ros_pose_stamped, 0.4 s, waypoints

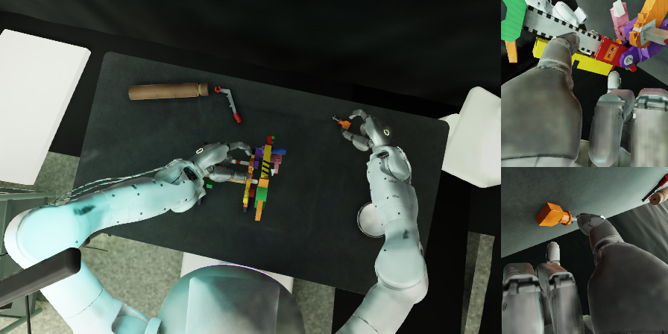R 619 -266 36, 20 58 -79, -92 38 5, 37, tips -52 -73 200, -48 -118 200, -27 -79 96, -7 -82 91, 12 -87 82. L 430 31 204, -10 -80 -60, 92 16 -36, 55, tips -57 63 197, -56 129 197, -26 78 96, -7 82 92, 11 86 82. Camera 381 10 1287, 4 1 -100, 16 -99 0
right_pose: {position: {x: 0.6187, y: -0.2664, z: 0.0361}, orientation: {x: -0.519, y: 0.792, z: 0.197, w: 0.255}}
right_gripper: {position: 0.0368}
right_thumb: {thumb_x: -0.0516, thumb_y: -0.0730, thumb_z: 0.1997}
right_index: {index_x: -0.0480, index_y: -0.1182, index_z: 0.1997}
right_middle: {middle_x: -0.0271, middle_y: -0.0787, middle_z: 0.0959}
right_ring: {ring_x: -0.0067, ring_y: -0.0817, ring_z: 0.0913}
right_little: {little_x: 0.0123, little_y: -0.0870, little_z: 0.0821}
left_pose: {position: {x: 0.4296, y: 0.0310, z: 0.2039}, orientation: {x: 0.513, y: 0.732, z: -0.395, w: 0.212}}
left_gripper: {position: 0.0545}
left_thumb: {thumb_x: -0.0568, thumb_y: 0.0630, thumb_z: 0.1969}
left_index: {index_x: -0.0556, index_y: 0.1286, index_z: 0.1974}
left_middle: {middle_x: -0.0264, middle_y: 0.0784, middle_z: 0.0964}
left_ring: {ring_x: -0.0070, ring_y: 0.0817, ring_z: 0.0916}
left_little: {little_x: 0.0114, little_y: 0.0862, little_z: 0.0822}

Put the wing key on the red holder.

right_pose: {position: {x: 0.6206, y: -0.2682, z: 0.0188}, orientation: {x: -0.514, y: 0.794, z: 0.199, w: 0.255}}
right_gripper: {position: 0.0396}
right_thumb: {thumb_x: -0.0512, thumb_y: -0.0739, thumb_z: 0.1995}
right_index: {index_x: -0.0479, index_y: -0.1180, index_z: 0.1996}
right_middle: {middle_x: -0.0271, middle_y: -0.0787, middle_z: 0.0960}
right_ring: {ring_x: -0.0066, ring_y: -0.0816, ring_z: 0.0914}
left_pose: {position: {x: 0.4298, y: 0.0311, z: 0.2041}, orientation: {x: 0.514, y: 0.732, z: -0.395, w: 0.211}}
left_gripper: {position: 0.0572}
left_thumb: {thumb_x: -0.0568, thumb_y: 0.0633, thumb_z: 0.1969}
left_index: {index_x: -0.0554, index_y: 0.1280, index_z: 0.1974}
left_middle: {middle_x: -0.0263, middle_y: 0.0783, middle_z: 0.0965}
left_ring: {ring_x: -0.0070, ring_y: 0.0816, ring_z: 0.0918}
